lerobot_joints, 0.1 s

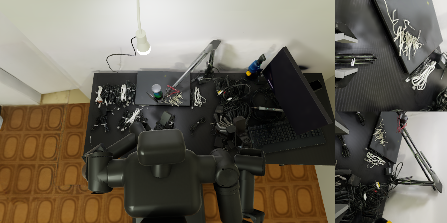R joints 54 -8 -42 -158 -23 48 31, 256 -335 257, 79 20 -58, 26 -97 1, 107. L joints -11 28 -57 -113 48 46 38, 314 -32 39, 52 -37 -77, -57 -82 0, 46. Camera -32 -32 1389, 29 0 -96, -4 -100 -1
{"right_j1.pos": 53.8, "right_j2.pos": -8.4, "right_j3.pos": -41.9, "right_j4.pos": -158.5, "right_j5.pos": -22.5, "right_j6.pos": 48.0, "right_j7.pos": 30.7, "right_grip.pos": 100, "left_j1.pos": -11.4, "left_j2.pos": 28.2, "left_j3.pos": -57.4, "left_j4.pos": -112.7, "left_j5.pos": 48.1, "left_j6.pos": 46.1, "left_j7.pos": 37.7, "left_grip.pos": 44}

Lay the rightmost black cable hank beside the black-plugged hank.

{"right_j1.pos": 53.8, "right_j2.pos": -8.4, "right_j3.pos": -41.9, "right_j4.pos": -158.5, "right_j5.pos": -22.5, "right_j6.pos": 48.0, "right_j7.pos": 30.7, "right_grip.pos": 100, "left_j1.pos": -12.3, "left_j2.pos": 29.9, "left_j3.pos": -56.3, "left_j4.pos": -112.5, "left_j5.pos": 48.7, "left_j6.pos": 46.0, "left_j7.pos": 35.9, "left_grip.pos": 43}
